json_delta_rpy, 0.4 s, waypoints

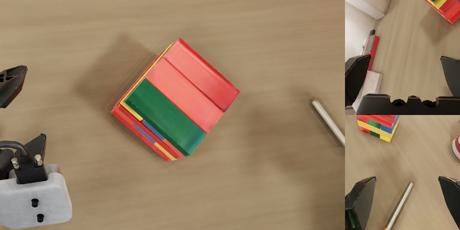R 266 -201 145, 28 74 -61, 96 -18 22, 68. L 207 173 102, 83 -37 -41, -54 -40 -74, 82. Camera 101 194 703, 22 -25 -94, 20 -93 29

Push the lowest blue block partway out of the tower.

{"right": {"position": {"x": 10.9, "y": 27.4, "z": -3.5}, "rotation": {"roll": -10.8, "pitch": 2.6, "yaw": 21.3}, "grip": 0.77}, "left": {"position": {"x": -6.3, "y": -72.2, "z": -20.1}, "rotation": {"roll": 16.6, "pitch": -13.5, "yaw": -11.5}}}
